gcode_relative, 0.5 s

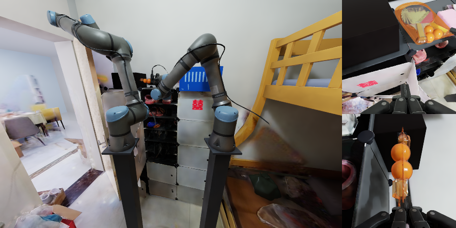R 536 163 388, 89 45 -3, 6 -6 100, 3. L 439 472 527, 50 -31 -81, -53 -85 0, 0. Camera -562 6 387, 95 0 -30, 0 -100 0

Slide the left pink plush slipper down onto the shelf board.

T1 G91 G1 X7.4 Y-2.2 Z-14.2 A-0.5 B1.0 C0.1 S0.0
T2 G91 G1 X0.0 Y0.0 Z0.0 A0.0 B0.0 C0.0 S0.4
